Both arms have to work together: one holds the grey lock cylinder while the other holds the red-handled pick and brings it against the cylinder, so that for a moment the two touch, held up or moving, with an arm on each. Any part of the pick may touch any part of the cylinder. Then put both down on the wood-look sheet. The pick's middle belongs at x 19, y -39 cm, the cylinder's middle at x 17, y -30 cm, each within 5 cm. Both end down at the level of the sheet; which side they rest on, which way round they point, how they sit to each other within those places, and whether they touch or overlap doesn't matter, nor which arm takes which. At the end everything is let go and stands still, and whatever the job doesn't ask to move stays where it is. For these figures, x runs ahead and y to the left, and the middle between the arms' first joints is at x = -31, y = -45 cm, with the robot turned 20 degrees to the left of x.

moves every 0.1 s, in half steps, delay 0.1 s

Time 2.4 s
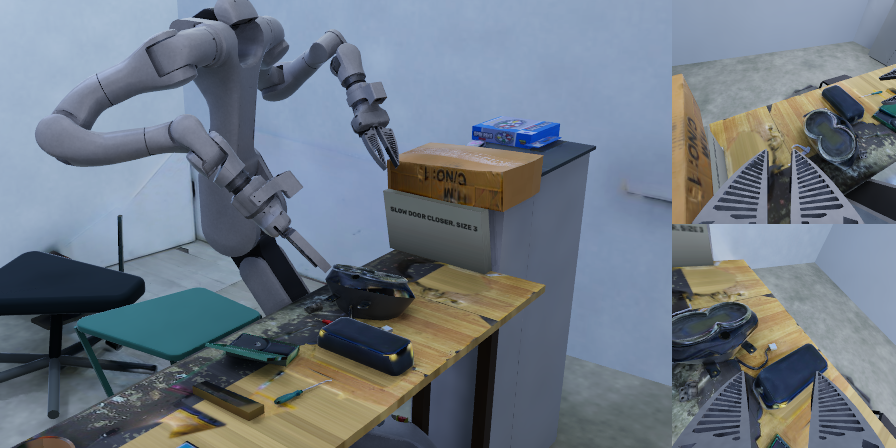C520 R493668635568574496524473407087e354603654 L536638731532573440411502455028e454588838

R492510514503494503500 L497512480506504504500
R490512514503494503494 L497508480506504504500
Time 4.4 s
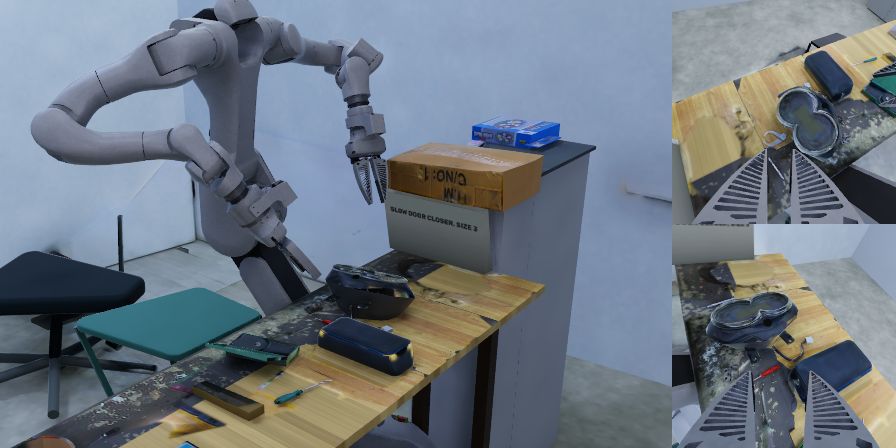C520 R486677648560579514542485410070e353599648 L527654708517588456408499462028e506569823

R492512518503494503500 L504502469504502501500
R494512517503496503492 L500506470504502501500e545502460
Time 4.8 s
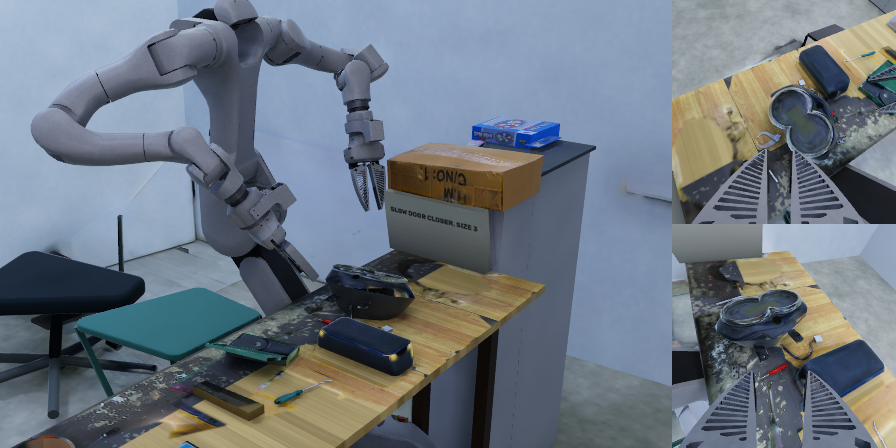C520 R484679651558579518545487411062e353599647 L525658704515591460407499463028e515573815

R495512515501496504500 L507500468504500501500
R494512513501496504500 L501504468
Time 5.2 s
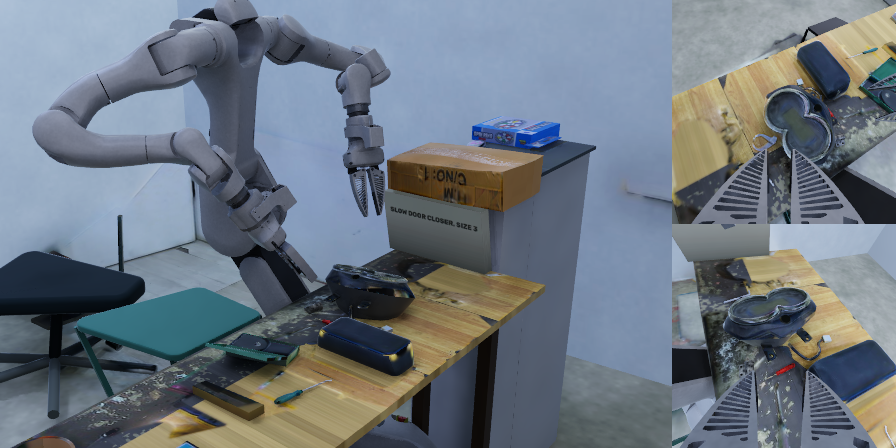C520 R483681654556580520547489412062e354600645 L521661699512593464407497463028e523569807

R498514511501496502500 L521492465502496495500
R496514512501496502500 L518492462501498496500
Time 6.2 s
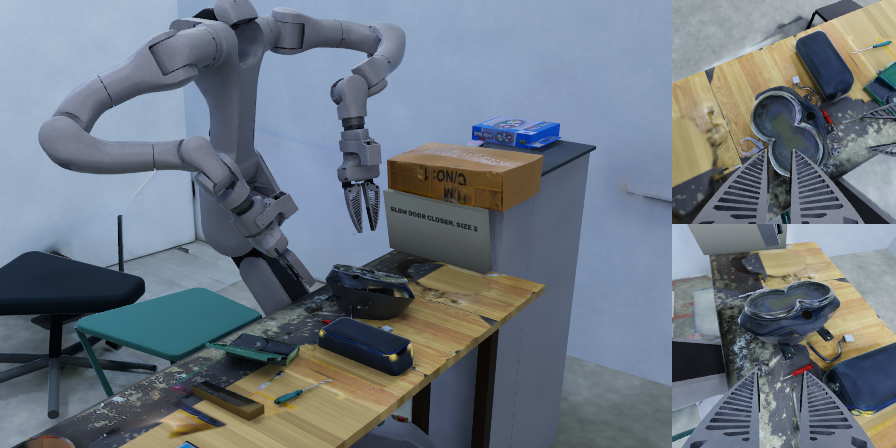C520 R482687661551582525553493415056e357602642 L519666687512596473409500458028e537552781

R502514506499498503500 L495504468503494501500
R502514506499498503500 L490508474504494501500e505472438
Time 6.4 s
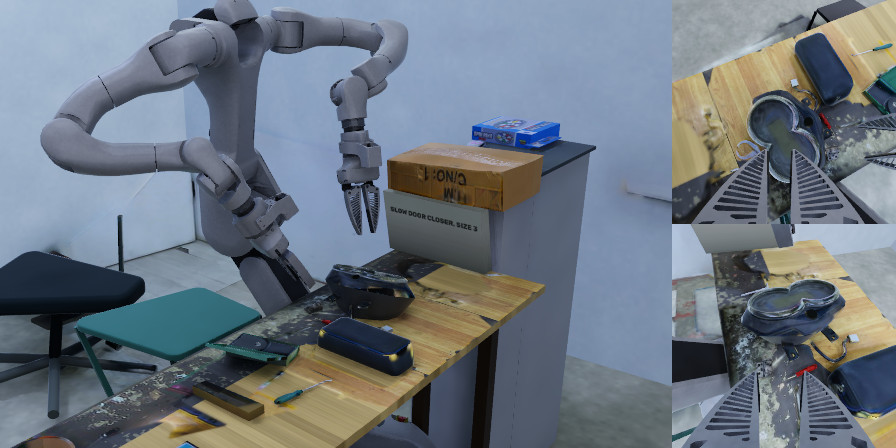C520 R482689662550582526554494416056e358602641 L518667684511596475410499456028e538550775

R502514506499498503500 L492508473504494501500e503468437
R503514503 L494502466502494499500
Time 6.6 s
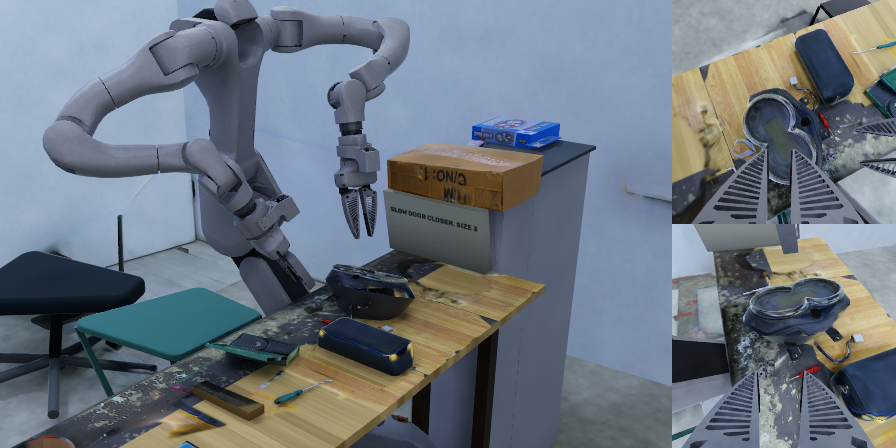C520 R482690664549583527554495416056e359603641 L517668682511597477411500454028e538548769

R503514503498498501500 L493504469504494501500
R502514506497498503500 L490508474504494501500e495476440
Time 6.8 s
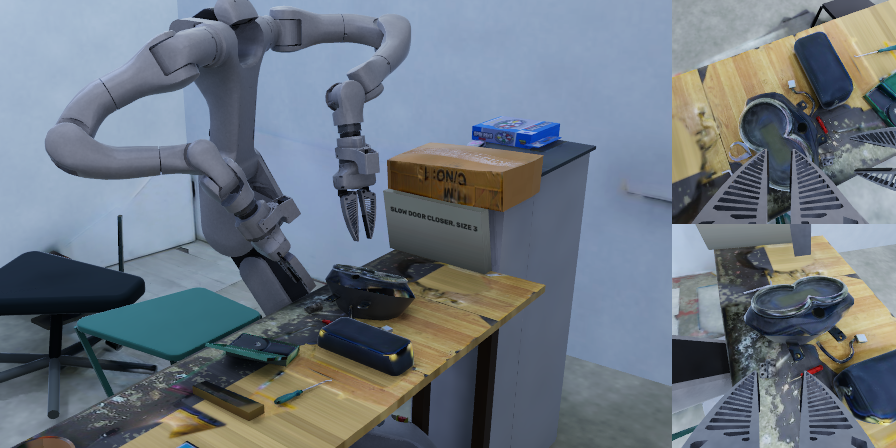C520 R482691664549583527555495417056e360604640 L516668679511597478412500453028e538546764

R504514505 L492508473504494501500e493472439
R508512504498498501500 L491504469503494501500
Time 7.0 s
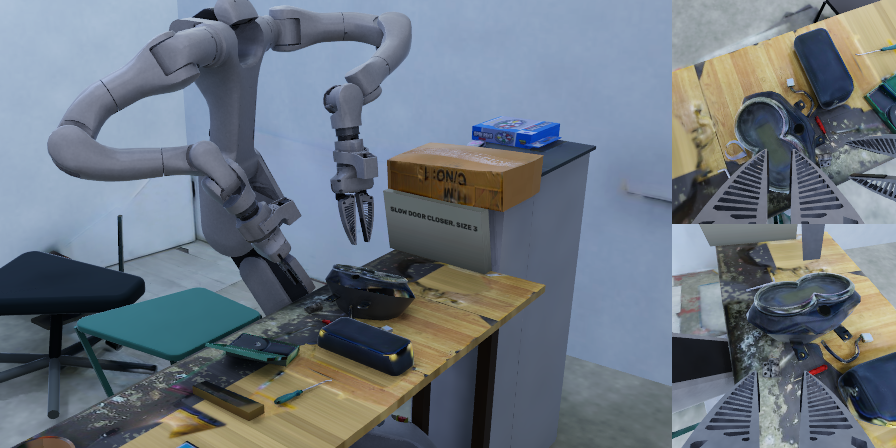C520 R482693666548584527555495417056e361605640 L514670677511597481413500451028e538544758

R504514505 L491506469502492499500
R504514505496498501500 L489508474504490501500e485478442
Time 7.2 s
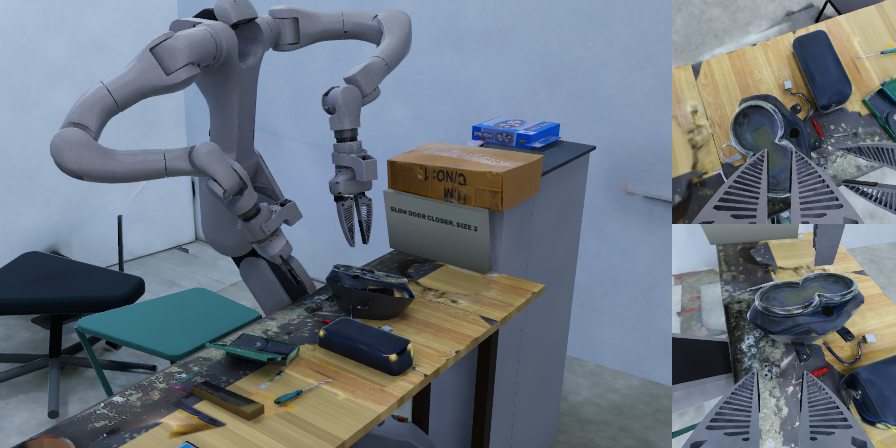C520 R482694666547584527556495417056e362606639 L514670674512598482414501449028e537543753

R507514506 L486508473504492501500e481470437
R507514502496498501500 L495502468502492499500
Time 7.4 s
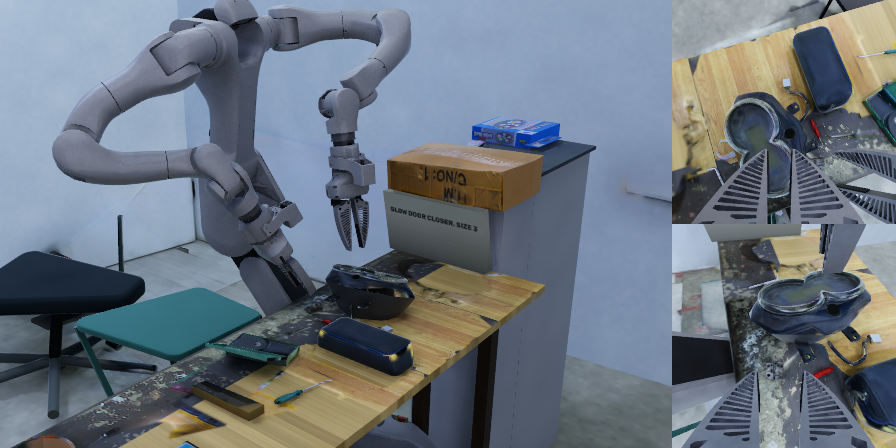C520 R482696668546584527557495418056e363607639 L512671672511598484416501446028e535542748

R505514502 L491506469503492501500
R507514502499498503500 L488508473504492501500e476480445
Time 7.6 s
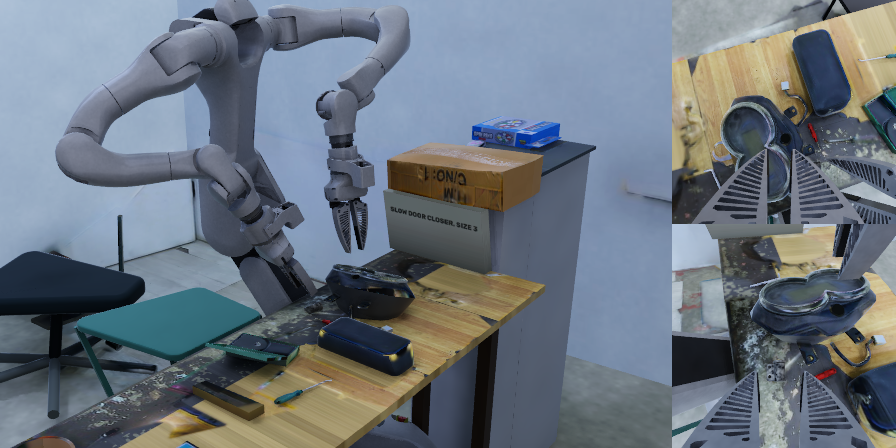C520 R483697669546585527557495418056e364608639 L511672669511598485417501444028e534540743

R505516502 L486508473504492501500e472472440
R504516505496498501500 L493502469501492497500
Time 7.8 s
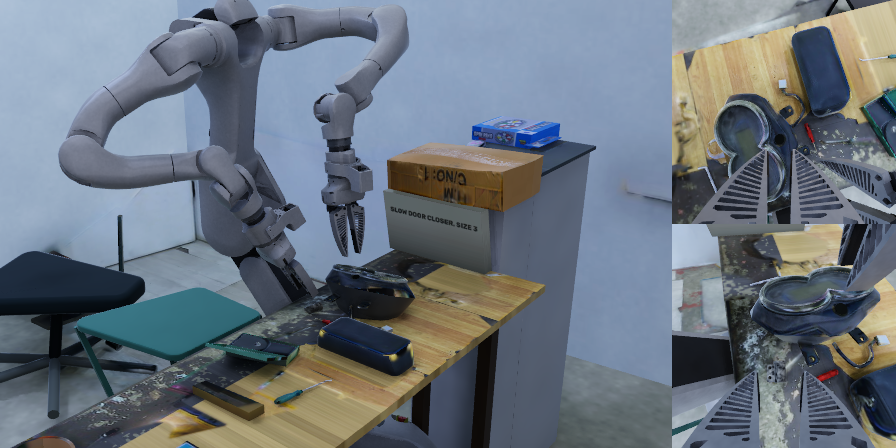C520 R483698669545585527558495419056e365609638 L509673667511599488419502441028e531539738

R505514507 L491504469502490499500
R507512502 L489506474504490501500e469484452
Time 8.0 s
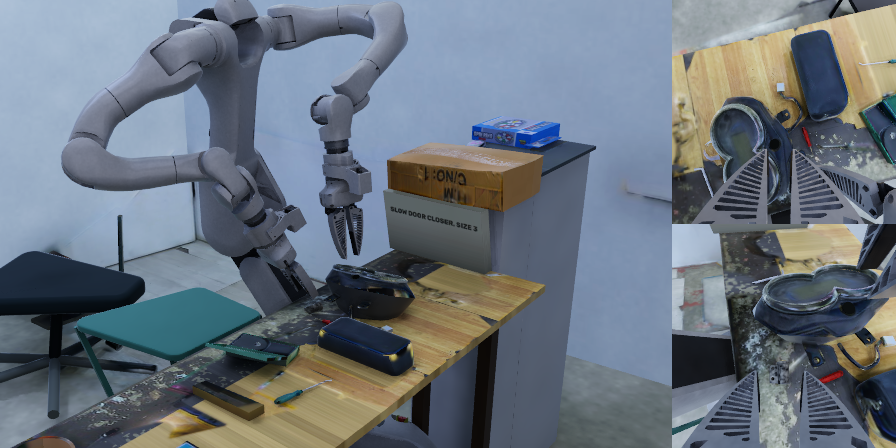C520 R483700671544586527559495419056e366610638 L508673664512599489421502439028e529538733

R504508499 L486508473504490501500e464480447
R503504497 L493506470502492499500
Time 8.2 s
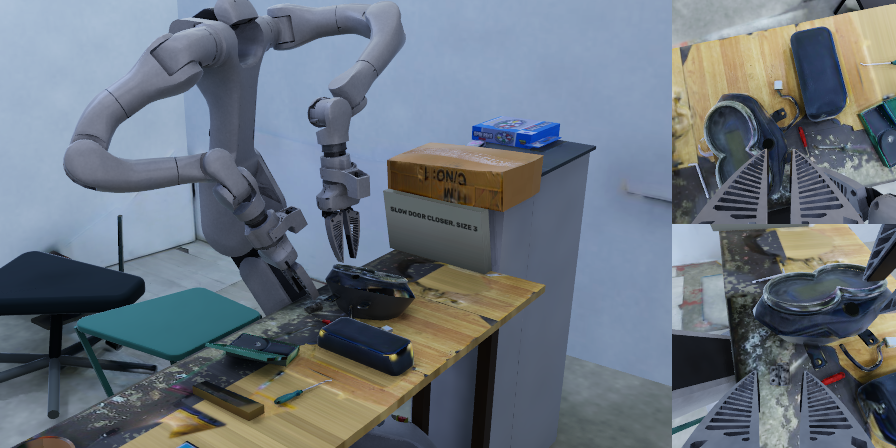C520 R483701671544586526559494419056e367610638 L506674662511599491423503436028e526537729

R503502497 L490510472502492499500
R501502497 L487512475504490501500e470502460
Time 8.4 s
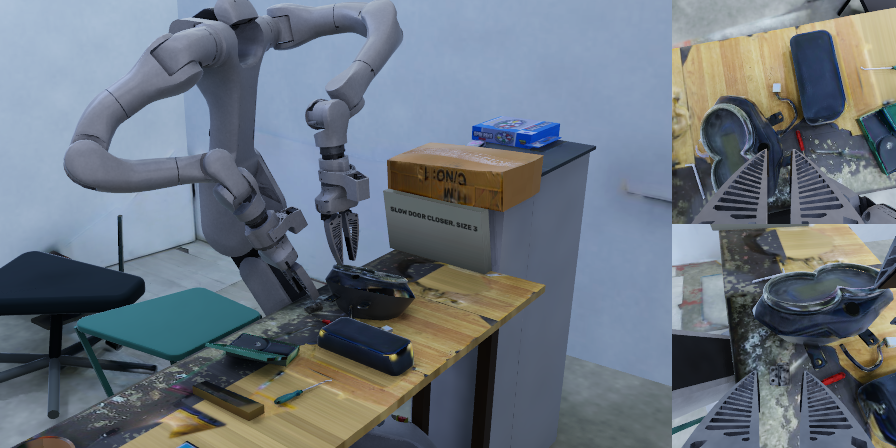C520 R484701671544586526559494419056e367610638 L506675659512599492425504434028e524537725

L484512474504490501500e470502460
L491514476502490499500
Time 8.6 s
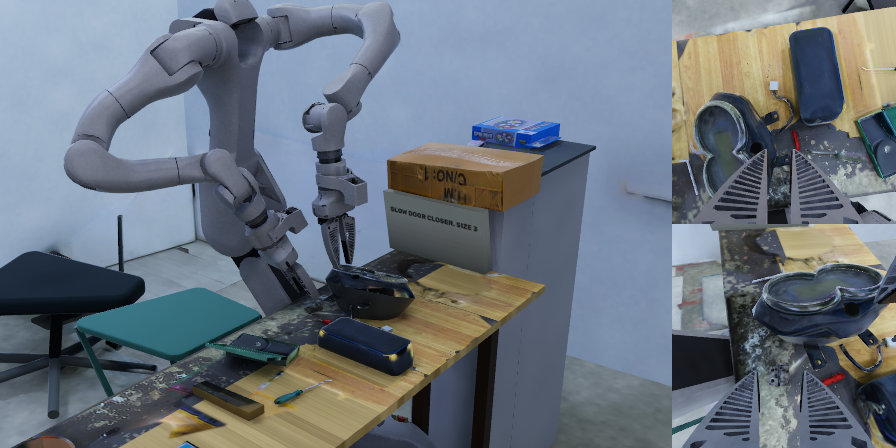C520 R484701671544586526559494419056e367610638 L504676657511599494427504432028e521538722

L491520480503488501500
L489522483504488501500
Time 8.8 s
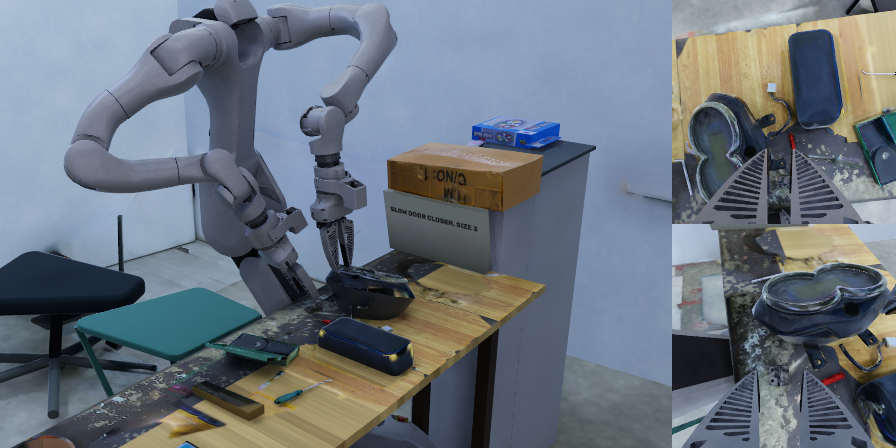C520 R484701671544586526559494419056e367610638 L503678655511599496430505429028e519540719

L487522483504488501500
L487522481503490501500
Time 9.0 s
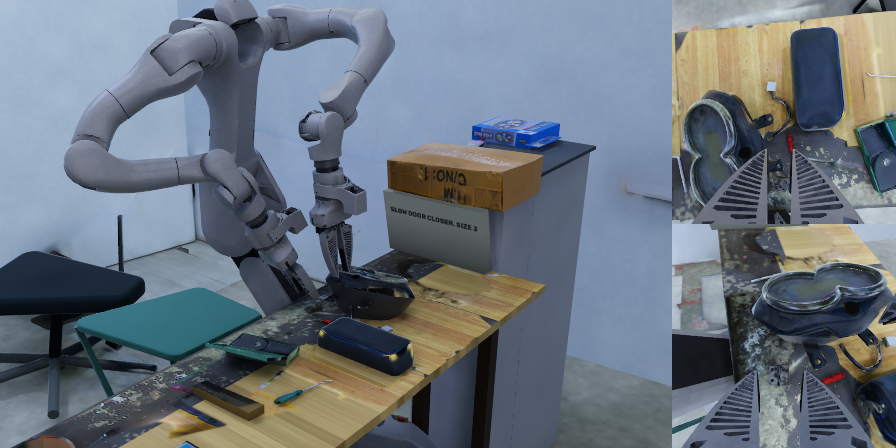C520 R484701671544586526558494419056e367610638 L502681653512599498433506426028e518542716

L491524486503490501500
L493526492503490501500e497536492
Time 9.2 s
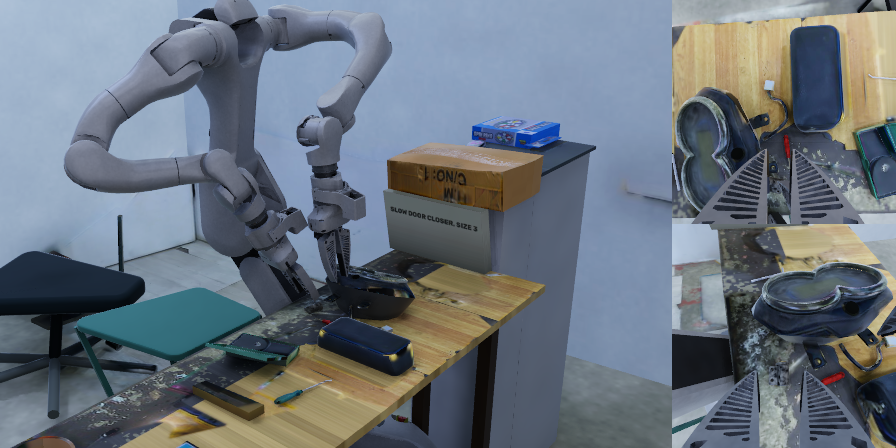C520 R484701671544586526558494419056e367610638 L501683652511599499435506424028e516545715

L495528498503490501500e498534494
L494524496501492502500
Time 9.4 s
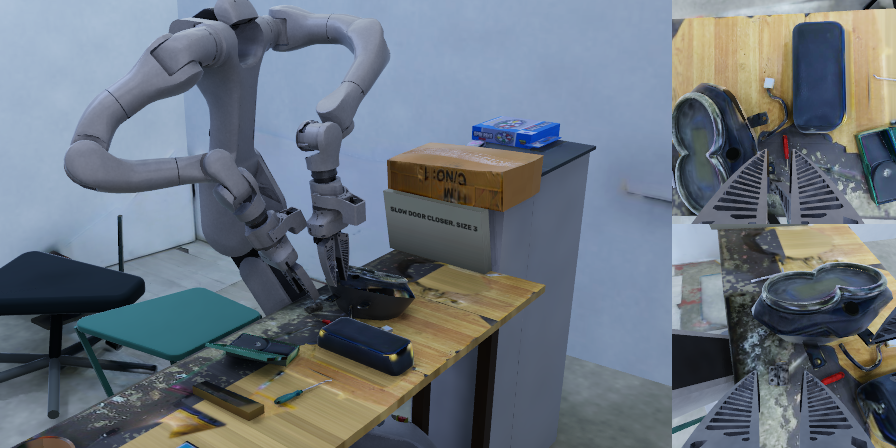C520 R484701671544586526558494419056e367610638 L501685651510599500438507422028e516548714

L499522496500492500500
L499520498502492499500
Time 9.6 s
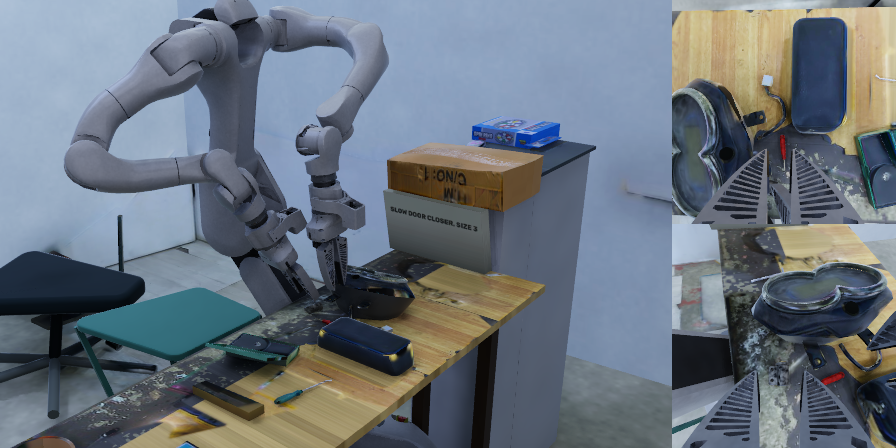C520 R484701671544586526558494419056e367610638 L501687651510599500439507421028e515550713

L499516498
L500514500502496499500
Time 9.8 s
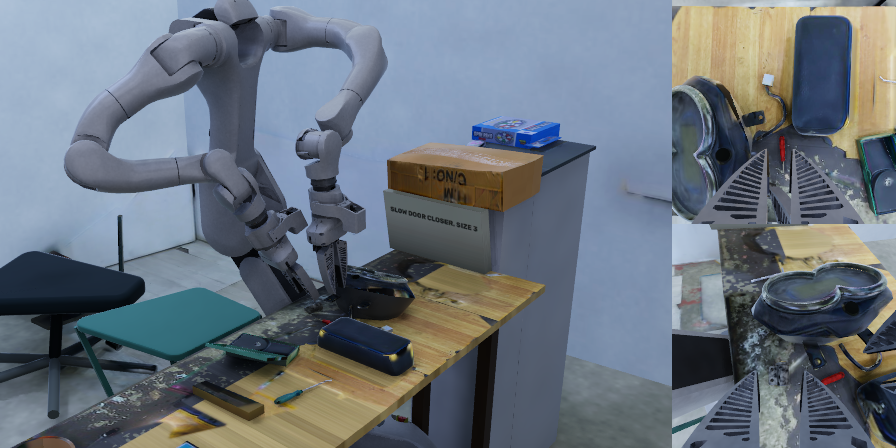C520 R484701671544586526558494419056e367610638 L500689650510599501441507420028e515551712

L501516502
L499514504500494500500
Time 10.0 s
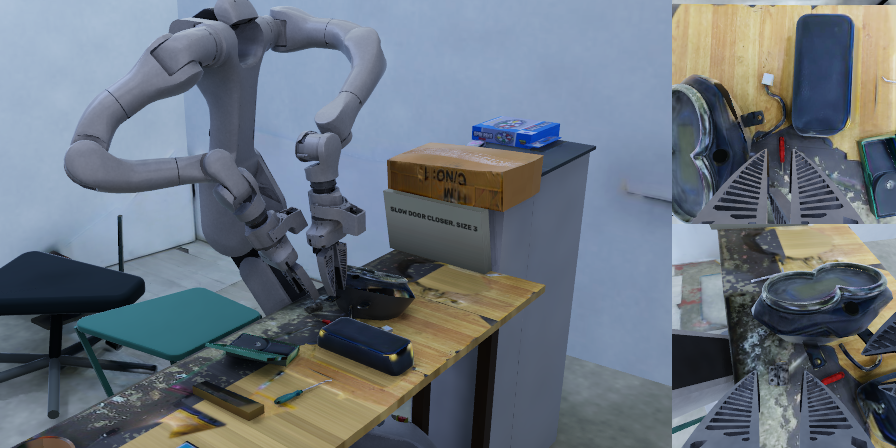C520 R484701671544586526558494419056e367610638 L500690651511599502441507419028e514552712

L501514504
L501514502
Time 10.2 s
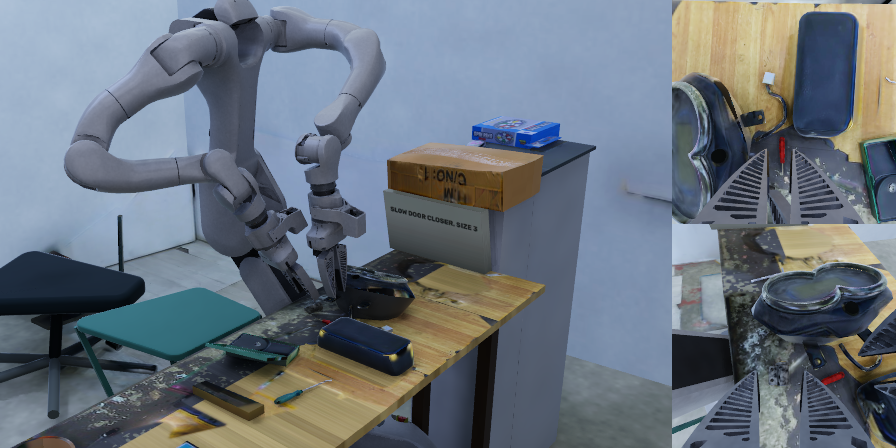C520 R484701671544586526558494419056e367610638 L500691651510599502443507418028e514553712

L501512502500496500500
L502510499
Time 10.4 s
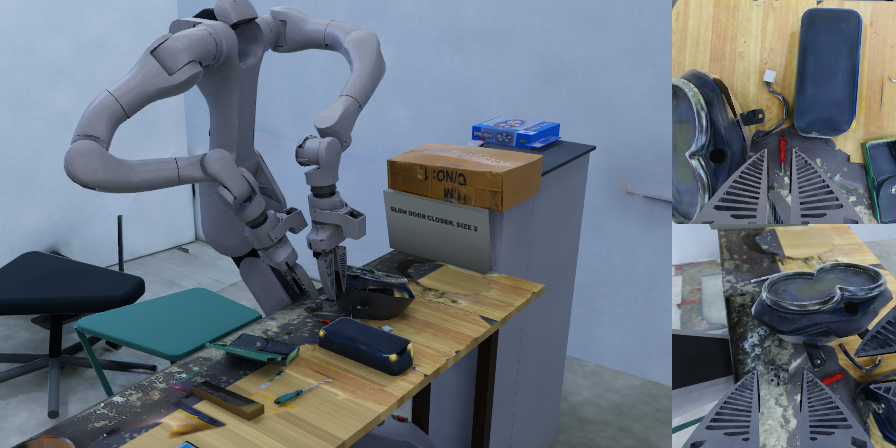C520 R484701671544586526558494419056e367610638 L500692651510599502443507418028e514554712

L502510499502496499500
L502510499
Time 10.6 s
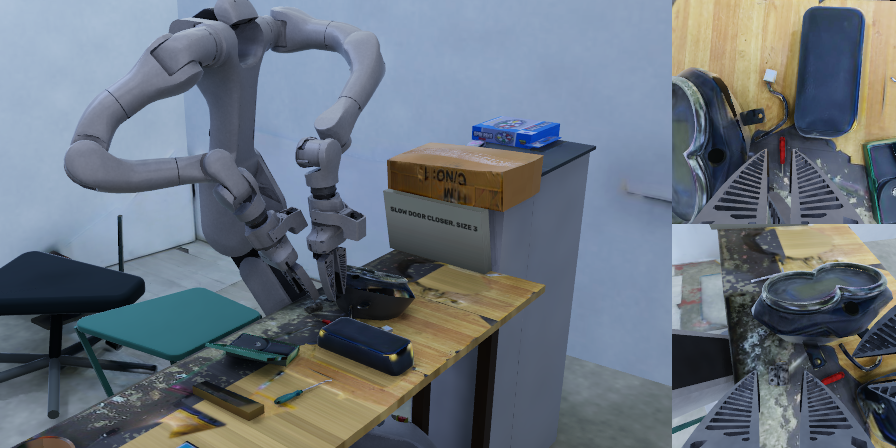C520 R484701671544586526558494419056e367610638 L501693651510599502444507417028e514555711

L499512504
L500512506500498500500
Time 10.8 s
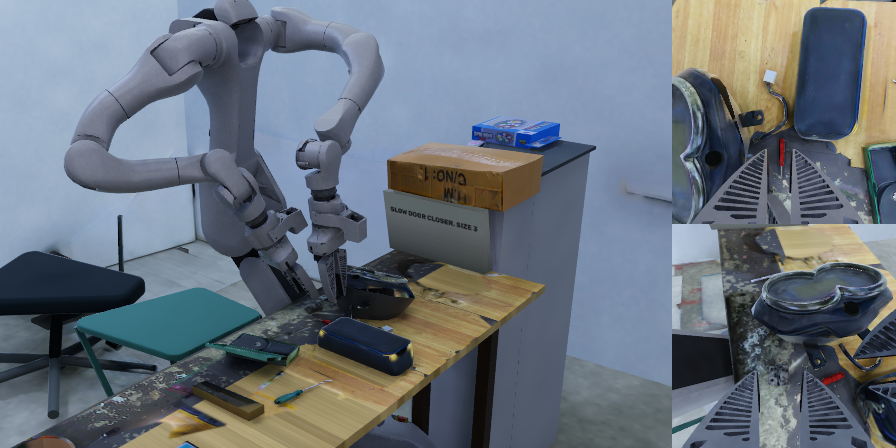C520 R484701671544586526558494419056e367610638 L501694651511599502445508417028e513555711

L499512503500496500500
L501510502
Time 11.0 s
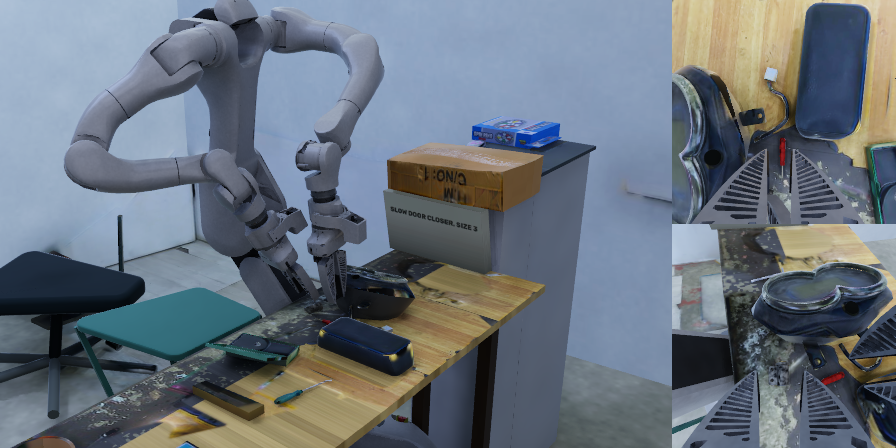C520 R484701671544586526558494419056e367610638 L500695651510599503446508416028e513556711

L503510501
L503510501500496500500
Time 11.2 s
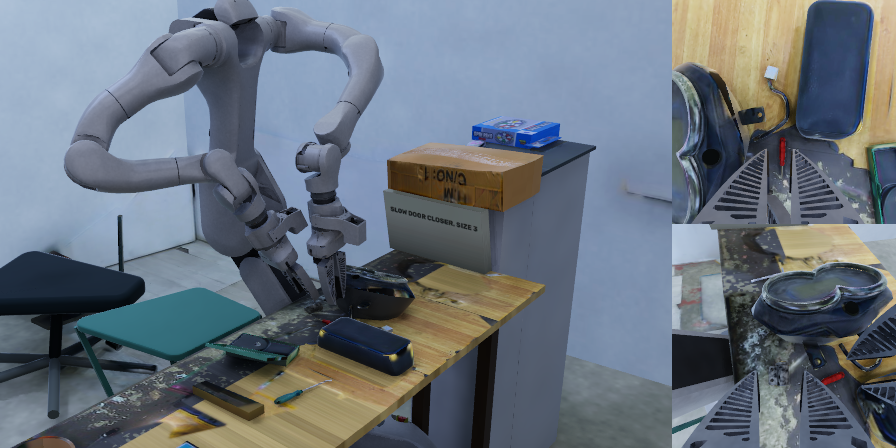C520 R484701671544586526558494419056e367610638 L500696652510599503446508416028e513557711

L502506499
L502504499
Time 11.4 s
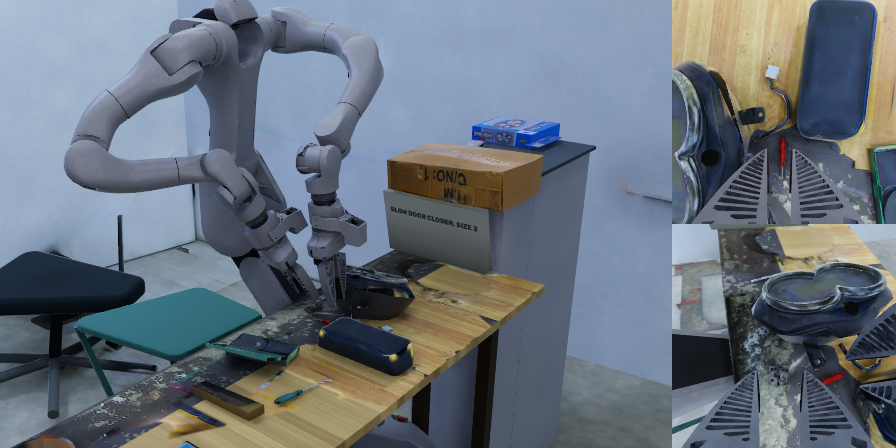C520 R484701671544586526558494419056e367610638 L500696652510599503447508416028e513557711

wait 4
R503508501499500503500 L498512501500502500494
R505514502 L498522501500502500494
